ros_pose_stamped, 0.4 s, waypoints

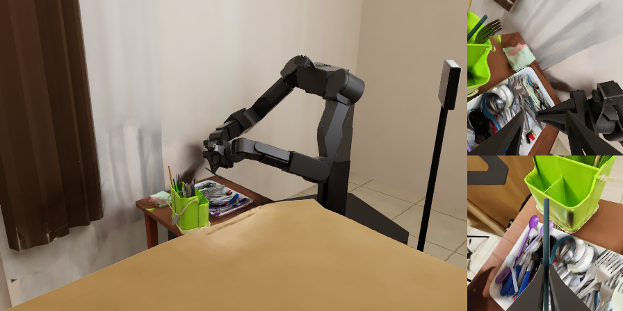R 517 7 157, 35 68 -64, 75 -62 -24, 5. L 537 73 236, 48 -74 -48, -30 -65 70, 46. Camera 1048 1676 868, -33 -88 -34, -94 35 0
right_pose: {position: {x: 0.5169, y: 0.0074, z: 0.1569}, orientation: {x: -0.839, y: -0.341, z: -0.323, w: 0.275}}
right_gripper: {position: 0.0049}
left_pose: {position: {x: 0.5369, y: 0.0732, z: 0.2361}, orientation: {x: 0.859, y: -0.033, z: 0.294, w: 0.418}}
left_gripper: {position: 0.0464}

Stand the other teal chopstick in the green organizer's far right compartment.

right_pose: {position: {x: 0.5185, y: 0.0063, z: 0.1684}, orientation: {x: -0.805, y: -0.363, z: -0.339, w: 0.324}}
right_gripper: {position: 0.0000}
left_pose: {position: {x: 0.5359, y: 0.0742, z: 0.2330}, orientation: {x: 0.860, y: -0.031, z: 0.291, w: 0.418}}
left_gripper: {position: 0.0476}
